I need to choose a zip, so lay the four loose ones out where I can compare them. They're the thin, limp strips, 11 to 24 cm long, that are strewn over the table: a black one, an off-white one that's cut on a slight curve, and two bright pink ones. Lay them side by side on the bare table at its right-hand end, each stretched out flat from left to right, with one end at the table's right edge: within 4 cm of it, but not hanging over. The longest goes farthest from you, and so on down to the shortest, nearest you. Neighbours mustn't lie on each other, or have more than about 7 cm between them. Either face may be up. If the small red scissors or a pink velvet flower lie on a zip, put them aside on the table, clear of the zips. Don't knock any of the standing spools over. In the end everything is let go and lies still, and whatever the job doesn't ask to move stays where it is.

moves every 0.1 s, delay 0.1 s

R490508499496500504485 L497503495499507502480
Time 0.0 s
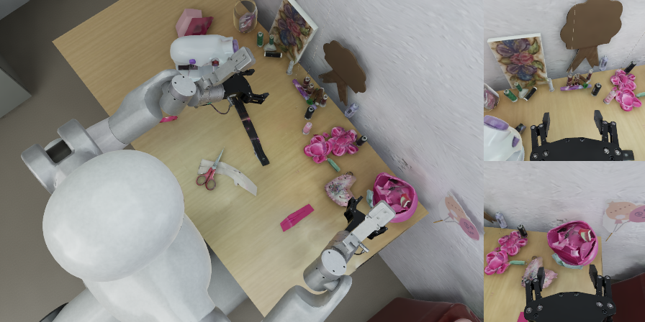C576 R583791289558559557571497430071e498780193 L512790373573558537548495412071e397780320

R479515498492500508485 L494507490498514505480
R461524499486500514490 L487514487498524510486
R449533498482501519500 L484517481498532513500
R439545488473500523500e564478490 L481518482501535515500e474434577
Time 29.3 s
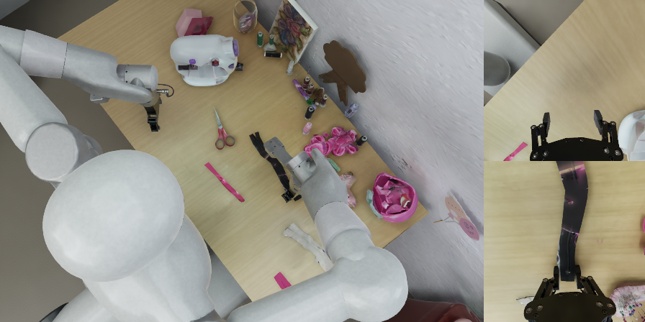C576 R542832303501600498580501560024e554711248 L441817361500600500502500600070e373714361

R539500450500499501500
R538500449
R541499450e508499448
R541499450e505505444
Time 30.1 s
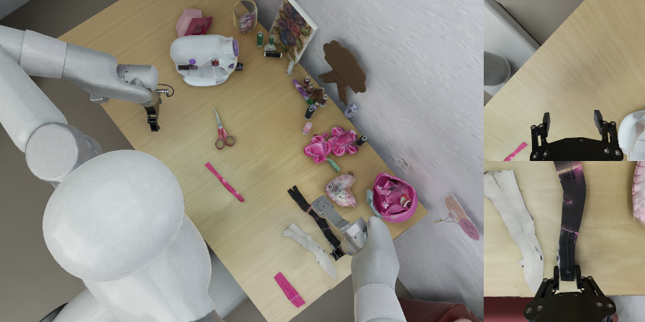C576 R574831265501600498577501564024e560709211 L441817361500600500502500600070e373714361

R511503482
R504503491500501500515
R502501497500500500515
R500501499500500500511
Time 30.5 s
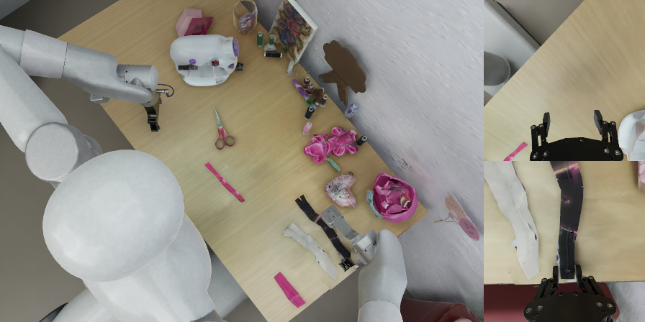C576 R576832261500600498578501562036e559711205 L441817361500600500502500600070e373714361

hold
hold
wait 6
R498489500
R497478501
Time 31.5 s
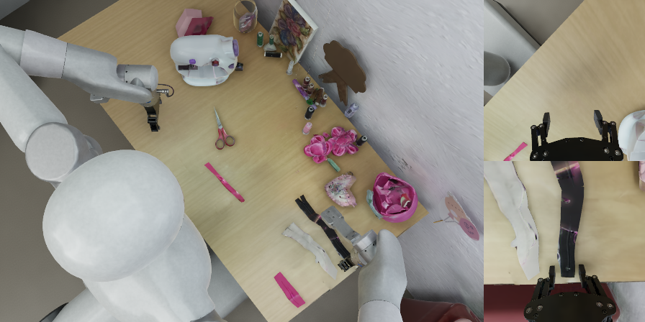C576 R576831260500600498578501562038e559711204 L441817361500600500502500600070e373714361

R481473514500499500500
R463474524501497499500e499500496
R449485532501495500500e501509505
R444498531501497501500
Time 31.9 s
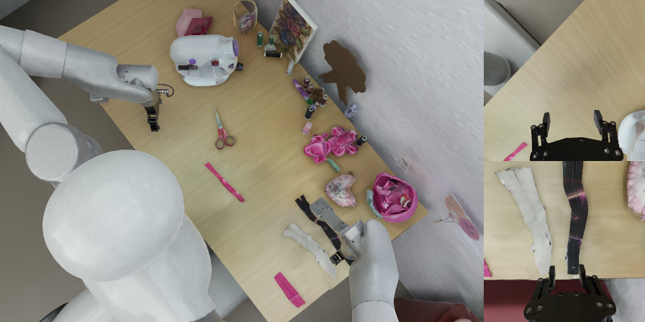C576 R567822266502600498577500563038e559709204 L441817361500600500502500600070e373714361

R441504530500496501500
R441504531500495501500
R441504532500495501500
R440504532500496501500
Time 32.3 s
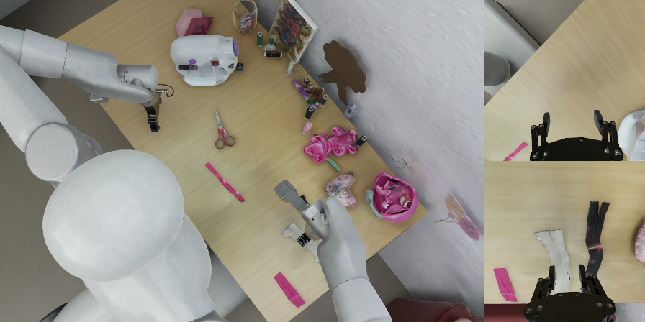C576 R543823279502600498575500566038e560717215 L441817361500600500502500600070e373714361

R439504531501495501500
R439505530501495502500
R438505530500496502500
R439504531500496501500e485496566
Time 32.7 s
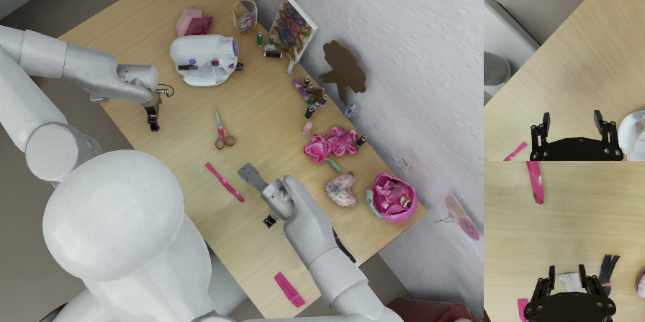C576 R522824290501600499573500568038e558725229 L441817361500600500502500600070e373714361

R454501529500495499500
R465500525501495499500
R475501516
R480500511e490494523
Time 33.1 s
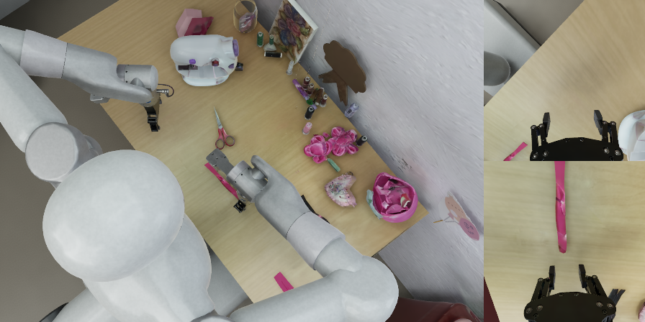C576 R504826300501600499570500572038e553725248 L441817361500600500502500600070e373714361

R490500506e494493514
R498499504
hold
hold
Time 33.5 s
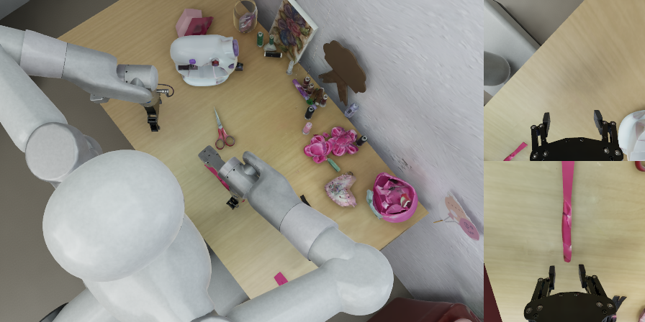C576 R501826301501600499569500572038e551724253 L441817361500600500502500600070e373714361

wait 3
R498505504500499500484
R497510506500498499484
R496512505500499499489
R496512502e492489515
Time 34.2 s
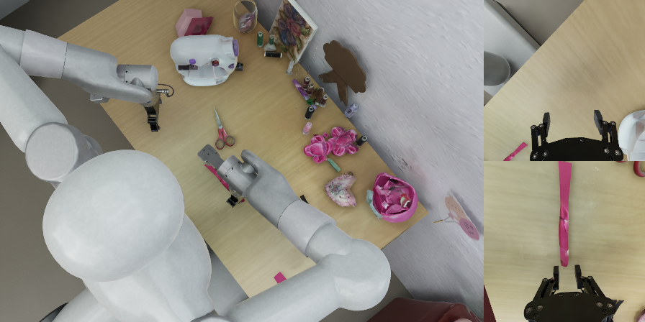C576 R501828303502600499568499573024e549723255 L441817361500600500502500600070e373714361

R497509501500499501500e493483516
R504505504
R502506502
R500506499
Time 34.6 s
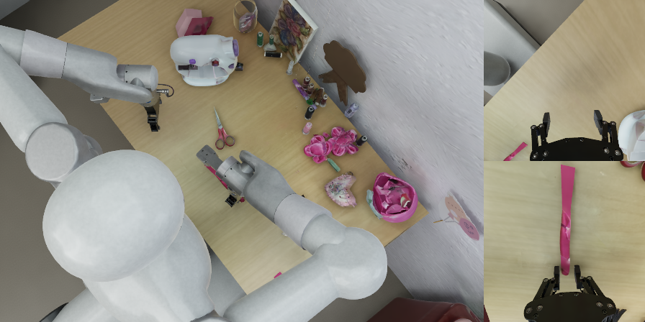C576 R501832304502600500568499574023e547720260 L441817361500600500502500600070e373714361

R499505498e495491509
R499505499e494489511
R503502502
R501503501
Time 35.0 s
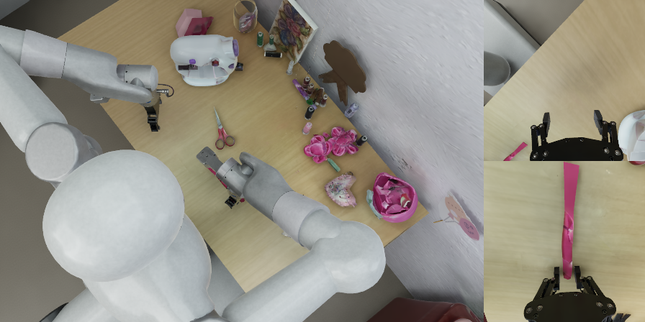C576 R500834303501600499568500574023e546719262 L441817361500600500502500600070e373714361

R500502500
hold
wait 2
R500502500500500499489
R500503500500500499489
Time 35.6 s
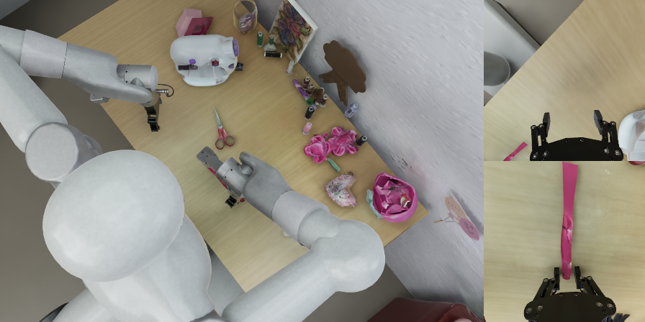C576 R500834303502600499568499574021e546718262 L441817361500600500502500600070e373714361

R500503500500500500489
R501502500500500500494
R501502500500500500495
R501502500500500500495
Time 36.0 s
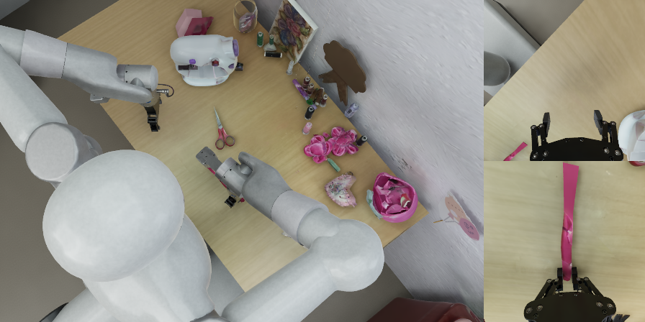C576 R500834304502600499567499574013e545719262 L441817361500600500502500600070e373714361

hold
R501495500
R501488500
R501490500
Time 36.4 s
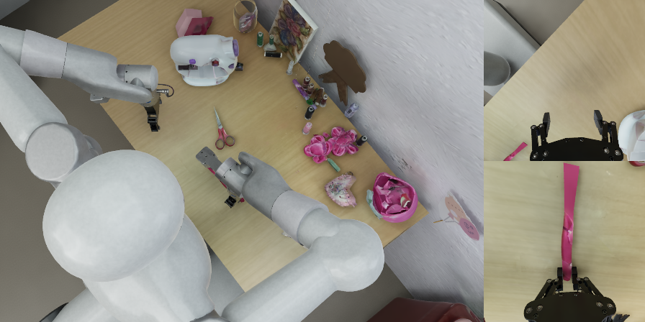C576 R500833303502600499567499574013e545718262 L441817361500600500502500600070e373714361

R502496501e500493501
Re499495501
hold
hold
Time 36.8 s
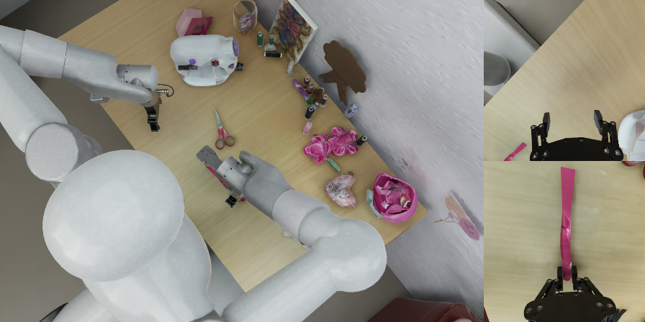C576 R500831304502600499567499574013e546716262 L441817361500600500502500600070e373714361

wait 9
R505501493500502500506
R511503486499503501500
R522503473499504501500
R530501465500505500500
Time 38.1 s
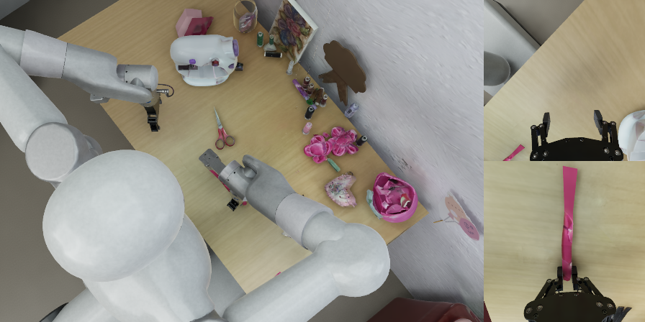C576 R504832298501600499569500572013e549715257 L441817361500600500502500600070e373714361

R534500461500507499500
R533499461500507500500
R533499461500506500500
R533499461499506500500
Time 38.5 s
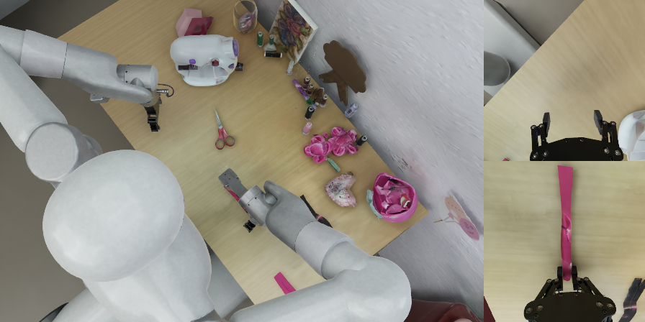C576 R515832284501600499574500567013e555712244 L441817361500600500502500600070e373714361

R533499461499506500500e513498447
R533499461500505500500e511502441
R530501459500504501500
R530501459
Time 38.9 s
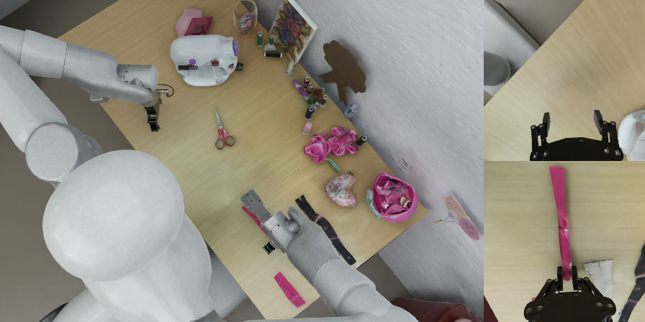C576 R529833267501600499577500564013e560709222 L441817361500600500502500600070e373714361

R533499462e498494448
R533498462e495498443
R531500460500504500500
R531500461
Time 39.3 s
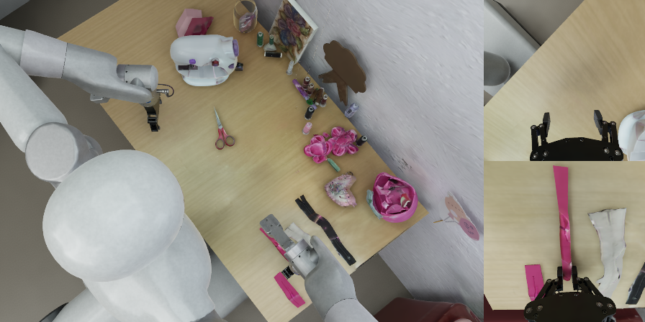C576 R540832254501600499577500564013e559707205 L441817361500600500502500600070e373714361

R527501467
R522502472
R515502481
R511502486
